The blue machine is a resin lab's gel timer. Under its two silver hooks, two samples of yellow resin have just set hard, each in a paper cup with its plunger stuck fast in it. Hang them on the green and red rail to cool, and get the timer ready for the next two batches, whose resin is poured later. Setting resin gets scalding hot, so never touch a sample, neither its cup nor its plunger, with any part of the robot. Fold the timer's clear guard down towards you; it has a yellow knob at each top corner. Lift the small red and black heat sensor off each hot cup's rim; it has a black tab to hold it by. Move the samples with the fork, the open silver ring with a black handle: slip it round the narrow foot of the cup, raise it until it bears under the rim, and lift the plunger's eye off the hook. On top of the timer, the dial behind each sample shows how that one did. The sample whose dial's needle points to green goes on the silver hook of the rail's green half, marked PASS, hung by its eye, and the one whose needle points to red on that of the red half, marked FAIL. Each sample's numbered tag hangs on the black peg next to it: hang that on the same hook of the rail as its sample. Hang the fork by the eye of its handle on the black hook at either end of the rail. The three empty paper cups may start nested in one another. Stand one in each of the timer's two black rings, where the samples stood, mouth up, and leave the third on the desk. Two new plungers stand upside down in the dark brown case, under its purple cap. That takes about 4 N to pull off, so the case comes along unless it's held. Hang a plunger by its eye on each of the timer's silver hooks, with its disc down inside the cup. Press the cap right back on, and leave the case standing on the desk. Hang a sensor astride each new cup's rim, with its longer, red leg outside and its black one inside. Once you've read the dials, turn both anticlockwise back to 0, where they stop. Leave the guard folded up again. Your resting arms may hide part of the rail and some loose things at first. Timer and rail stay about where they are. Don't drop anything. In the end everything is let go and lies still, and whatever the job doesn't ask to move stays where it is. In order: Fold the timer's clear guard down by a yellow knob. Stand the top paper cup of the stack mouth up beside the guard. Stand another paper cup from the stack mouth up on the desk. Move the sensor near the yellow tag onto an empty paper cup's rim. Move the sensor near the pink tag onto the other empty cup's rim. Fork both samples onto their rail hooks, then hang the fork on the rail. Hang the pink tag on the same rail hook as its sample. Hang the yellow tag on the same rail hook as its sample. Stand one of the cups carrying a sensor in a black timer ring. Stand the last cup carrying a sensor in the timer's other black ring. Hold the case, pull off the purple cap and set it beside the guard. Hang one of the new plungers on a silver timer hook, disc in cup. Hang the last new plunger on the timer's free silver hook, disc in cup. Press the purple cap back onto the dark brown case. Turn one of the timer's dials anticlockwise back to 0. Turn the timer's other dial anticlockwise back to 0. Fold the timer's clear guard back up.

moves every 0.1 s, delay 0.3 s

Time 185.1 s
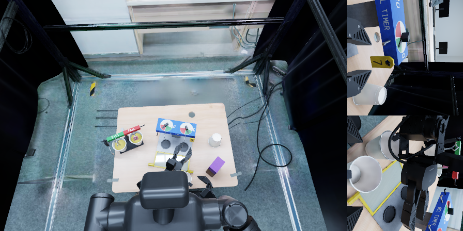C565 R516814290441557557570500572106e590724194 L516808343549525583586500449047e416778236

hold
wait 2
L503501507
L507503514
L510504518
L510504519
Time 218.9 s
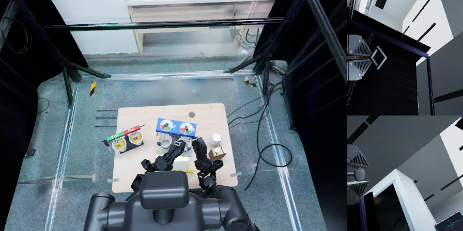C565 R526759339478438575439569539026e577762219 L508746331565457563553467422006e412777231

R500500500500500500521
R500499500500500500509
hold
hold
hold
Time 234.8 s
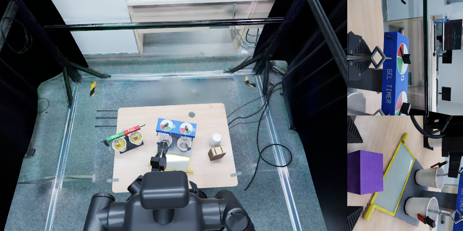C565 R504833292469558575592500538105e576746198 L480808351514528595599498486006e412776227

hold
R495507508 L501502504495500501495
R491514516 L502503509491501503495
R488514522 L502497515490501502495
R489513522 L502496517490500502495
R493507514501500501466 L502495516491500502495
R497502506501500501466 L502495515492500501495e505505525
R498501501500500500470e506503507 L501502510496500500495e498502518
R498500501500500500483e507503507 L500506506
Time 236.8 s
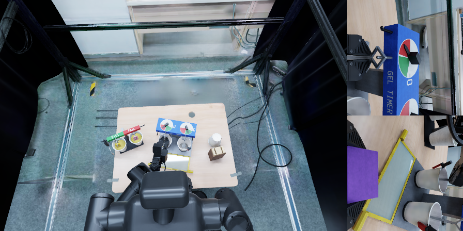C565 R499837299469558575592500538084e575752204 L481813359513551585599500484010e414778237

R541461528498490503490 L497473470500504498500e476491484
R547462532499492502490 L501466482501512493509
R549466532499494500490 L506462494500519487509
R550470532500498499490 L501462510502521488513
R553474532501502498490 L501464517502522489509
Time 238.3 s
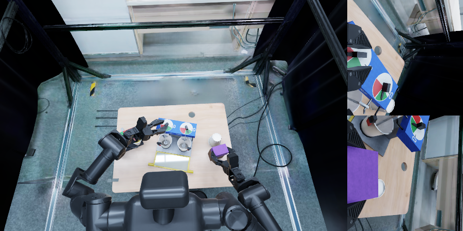C565 R563803337478559578596501527084e600733208 L483786372570550551560499420033e386761271

R499499502 Le503503498
L502499499
hold
hold
hold
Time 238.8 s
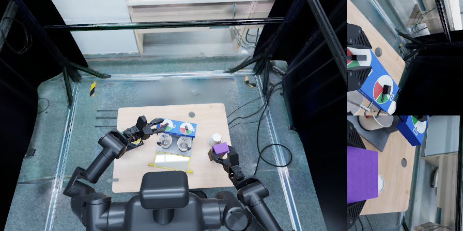C565 R564805340478559578596500527084e600736211 L482786372570551551559500419033e387761272

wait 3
R499502501500501500490
R498504501
R498507501
R500509501
R500509500
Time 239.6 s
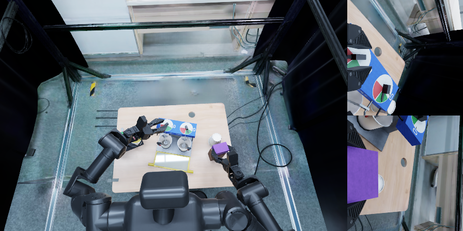C565 R563806340479559578597500526084e600737211 L483786372570550551559500419033e387761272

R500509500
R500509500
R500510499
R500508498
R500503499
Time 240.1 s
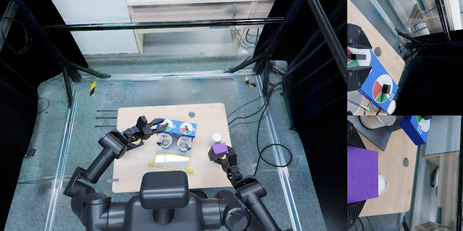C565 R563810341479558579597500526084e599738212 L483786372570550551559500419033e387761272

R501503498
R501503498
R501503498
R501503498
R501503498
R500503498
R500503498
R500503498
R500503498
R500503498
R500503498
R500503498
R500503498
R500502498499501500523 L504507504
R500501498499501500523 L509515507
R499499499499500501519 L508519505
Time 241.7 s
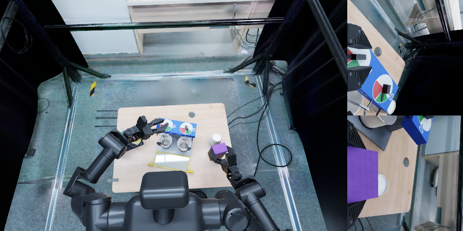C565 R563811341479558579597500526084e599739213 L483786372570550551559500419033e387761272

R499497501500500501509 L504517502
R501484498 L500510501500501500476
R501472495 L500505499499501500476
R497456495502500500486 L499502500500500500481
R492447494502501500487 L499501501500500500493
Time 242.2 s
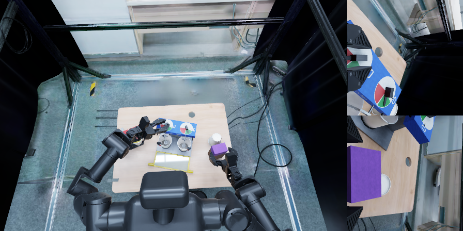C565 R563812340479559578597501525106e599739212 L485792374570550551559500419030e390763273

R472462511504502502460 L500501500500492500500
R455482528506503503460 L500500500500485500500
R441490535507500505460 L500500499500478500500
R439486535507497505461 L499501499499475500505
R442485533506495503474 L499500499500474499500
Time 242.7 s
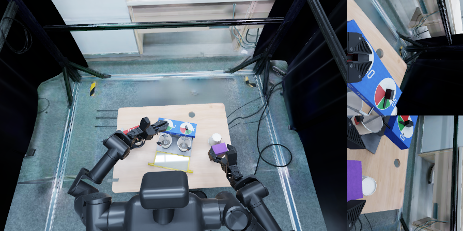C565 R558795341482557580598500521081e599736211 L485793375566550556564500423013e392765271

R442482534505494502484e482540546 L499500499500474499500
R445483533505493500494e479536548 L499501499500473500500e553521475
R447482534505492500500 L500501499499473500500e554516479
R460486526503493499500 L500501498499478499500
R472488520503495499500 L500501498500484500500
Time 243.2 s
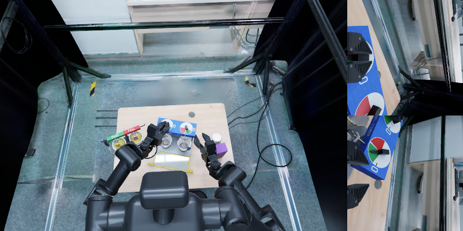C565 R530791356475550583596503527035e594756231 L484793375534550580592500460013e408776260

R485492511502497500500 L501501499500492500530
R494496504 L502501499500498500530e499500503
R499497501 L501501500500500500524e494499504
R499498500 L499500501500500501509
R499498500
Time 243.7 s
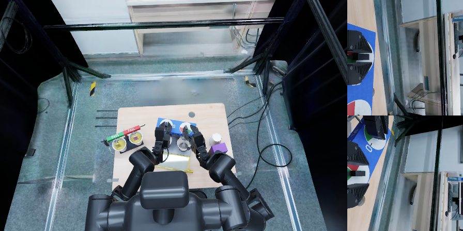C565 R515787365469547582593500536034e588764247 L484793375510550586599500489025e426780254

R499498500
R499498500
R499498500
hold
hold
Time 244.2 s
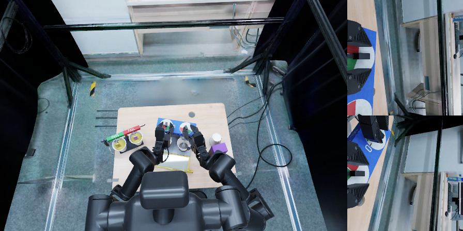C565 R515787365468547582593500536034e588764247 L484793375510551586599500489041e423779255

L500499500500506500500
L500498500500513500500
L495497502501521501500
L496496502501527500500e439481524
L493497503501529501500e438474527
L493499504501530502500
L495501503501530502500
L495501504501530502500
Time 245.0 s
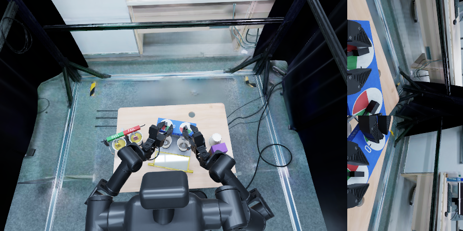C565 R515787365468547582593500536034e588764247 L486792373545550574586498449041e404773263

L495502503501531501500
L495503503500531501500
L495504503500531501500
L496503504500530501500
L497503504500528501500
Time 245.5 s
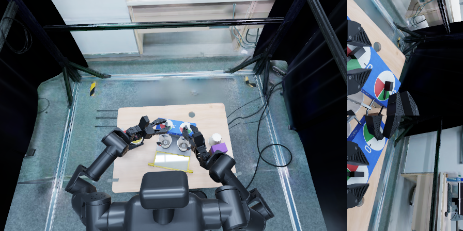C565 R515787365468547582593500536034e588764247 L486791373576549542549499413041e389759277

L497502504500527501500
L497503505500520501500
L497503506500513501500
L497503503500506501500
L498502502
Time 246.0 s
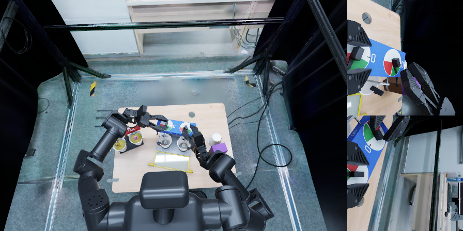C565 R515787365468547582593500536034e588764247 L486791372587549497497500400041e398751296

L498502500
L498502500
L498501500
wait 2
R498507507 L498502499500505501500
R495515513 L498503499500509501500
R496520510 L500503502500509500500
R497519504499501499500 L498504503499507500500
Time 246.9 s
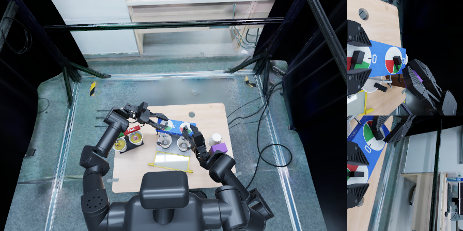C565 R515787366468547583593500536034e588764247 L485792373586550489487500401041e405748303

R499512500499501499473 L497503503499503500474
R499505499500500500473 L498502502500500501474
R500502500500500500480 L498501500500500501480
R500504499499500500494 L499501500500500500491
R501505499499500499495 L499501500500500500491
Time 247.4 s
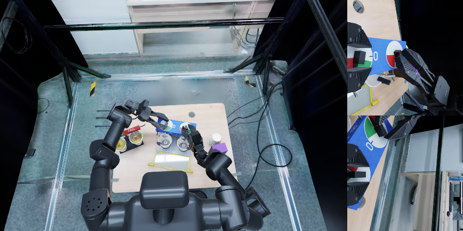C565 R513793369469547583594500535020e585766249 L485793373584550479475500403031e417743309

R501505499499500499495 L499501500500500500491
R501505499499500499495
R501504498
R501504498
R501504499
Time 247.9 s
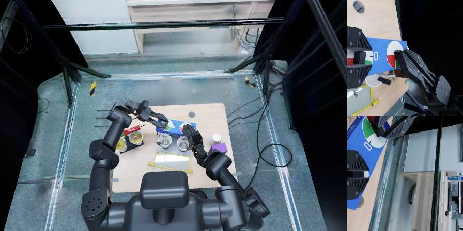C565 R513792369469546583594500535012e586766249 L485793373584550479475500403026e416743309

R500504499
R500504498499493500490 L499501500500492500490
R500504498499487500490 L499501500500485500490
R501504497499482499490 L500501497500479500490
R502504498499479499490 L500501496500476500490
R502504498499478499490 L500501495500474500490
R502504498500478499490 L500501495500474500490
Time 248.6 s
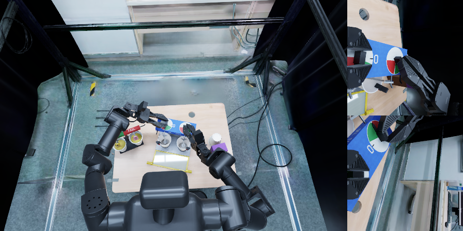C565 R513792369459546579589501546012e591762251 L485793375586550492491500400026e405748302

R502505498500478499490 L500501495500474500490
R502505499499479499490 L500501495499474500490
R502505499499479498490 L500501495499474500490
R502504499499478498490 L500500495499474500490
R503504499500478499490 L500500495500473500490
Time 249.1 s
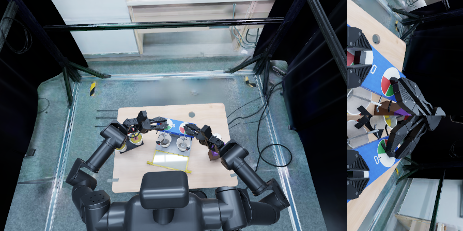C565 R512792369431546557564500577012e602752259 L485793376580550534539500408026e389757282

R503505500500479499490 L500501496500473500490
R503505502499484499490 L500501496499474500490
R503505502499487499490 L500501497499474500490e545530472
R503504502500494499490 L500500497500473499490e552528472
R504504503 L501500497500473499490
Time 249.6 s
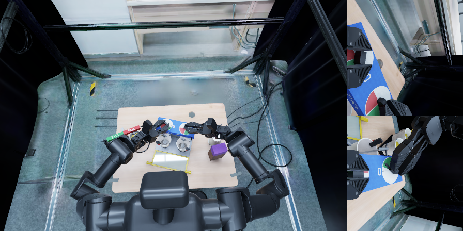C565 R512792368415546526529500596012e603748270 L484793375553550568579500438026e395768268

R504504501 L501501497499479499490
R504505501 L502501497499485499490
R504504501 L502501497500492499490
R504504501 L502501497e500500501
R504504501 L502500498e495499503
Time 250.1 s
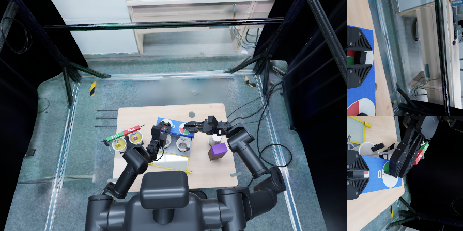C565 R512792368413546518521500598012e601749274 L483793375519550584598500478026e417778257

R504504501 L503500498
R504505501 L503500498
R504504501 L503501498
R504504501 L503501498
R504504501 L503500498
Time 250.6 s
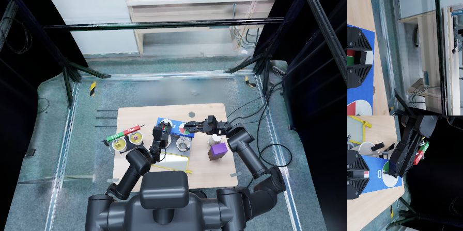C565 R512792368413546518521500598012e600749274 L483793375515550586599500483026e420779256

R504504501 L502500498
R504504501 L502501498
R504504501 L503500498
R504504501 L503500498
R504504501 L502501498
R505504501500498499490 L502501499499497500490
R505504501500496499490 L501500499499492500490
R505504501 L500500500500490500490
R503504500 L498501500500491500490e504500505
R502504500499500499520 L498501500500495500490e496499507
R502504500499500499520
R501503500499500499518
R498498499500499500508
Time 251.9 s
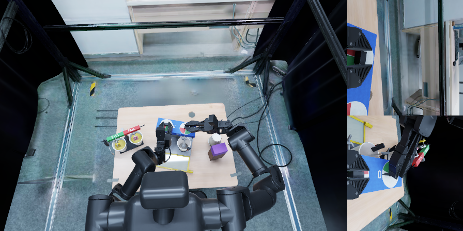C565 R513792368412546516517500599013e600749276 L484793375504550586600499495026e425779256

R498498499
R498498498
R498498498
R498498498
R498498498 L499500501500500500517
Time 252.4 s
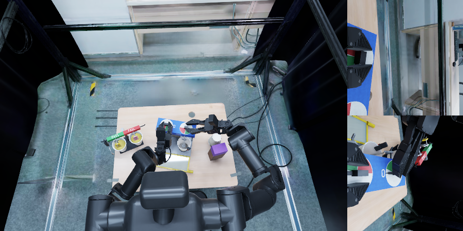C565 R514794368413547516518500598031e600749276 L484793375504550586600499496026e424779257

R498498498 L499500501500500500517
R498498499 L499500500500500500514
L502499499500500500506
L503499499
L504499499
L505499498
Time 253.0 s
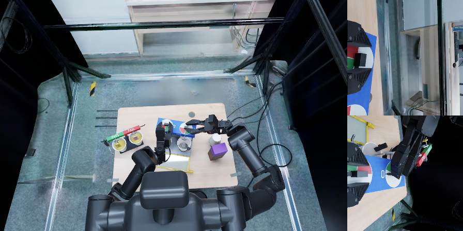C565 R513794368413547515517500598031e600748276 L482793375503550586600500496040e424779257

L505499498
R505492499 L505499498
R510484498 L505499498
R513482499 L505490494
R511485498 L503481489e490498507
R506493498 L501476489e487497509
R503498499 L499477492
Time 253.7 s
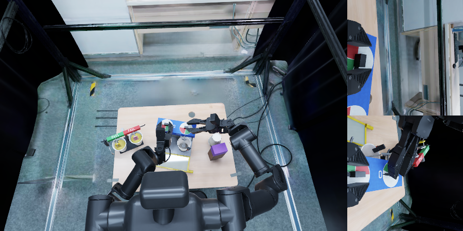C565 R515789368413547515517500599031e602747275 L483793375502550586600501497041e423779257

L502486495
L501494499
L501498500
L501498500
L501498500
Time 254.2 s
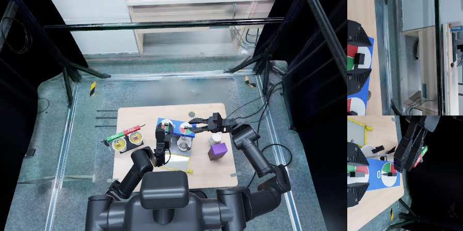C565 R517786367413547515517500599031e604744275 L483785371503550586600501496041e421779259

L501498500
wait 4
R497503486499499494500 L494504489501502500489
R493505471498497488500 L488508478503504500489
R489509449496495481506 L479518463504507501474
R488516437494495476506 L476523453504509501479
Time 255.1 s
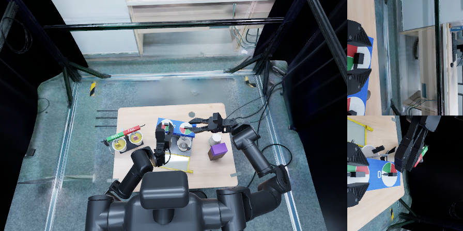C565 R518787366414548515517500598031e605743274 L483785370504550587600500496040e418778257

R491524433493495476507 L473534450501509502478
R495530437493497477505 L476539451499509502487
R502540444493501479500 L477547456496507503488
R503544450495502482500 L480553460493506503494
R508548451497501481500 L479554461492506503500
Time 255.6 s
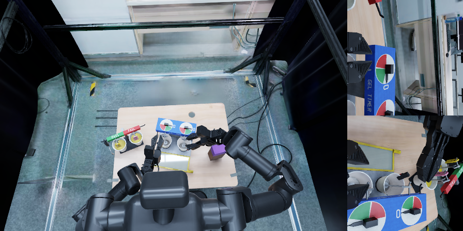C565 R515796340437578505514505599037e611735273 L472794352515544589599501483009e395771239

R511548451500500479500 L477552460492505502500
R508551459501498482500 L475548457491505502500e483478479
R504555465501497486500 L475545454491505502500e484477480
R503548481500499492500 L477543460493504502500
R499537490 L481543466494503501500
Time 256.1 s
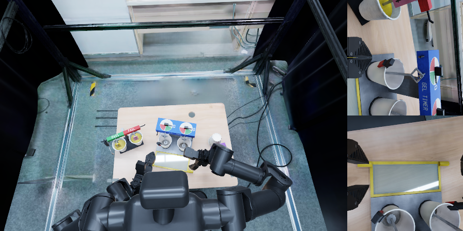C565 R522820317471595503520503598039e605742274 L462818332523554581596501472000e381759228

R500519500 L489537480496502501500
R500507498 L494531490
R498501500 L499515498
L499506499
L501500501
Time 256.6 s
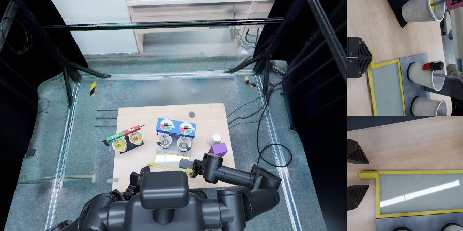C565 R523837310480598503518501598039e601749273 L453837317526562574594500467000e377754222

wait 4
R499506500 L501503498
R498513500 L501505497
R498516498 L500504498
R499516498
R499510499500500500472
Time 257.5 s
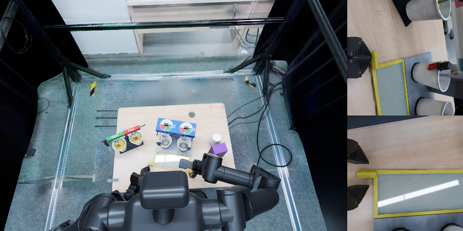C565 R522839310480598504518500598039e600750273 L454841316526562574594500467000e379755221

R500504499500500500472
R500500500500500500478
R501500500500500500491
hold
hold
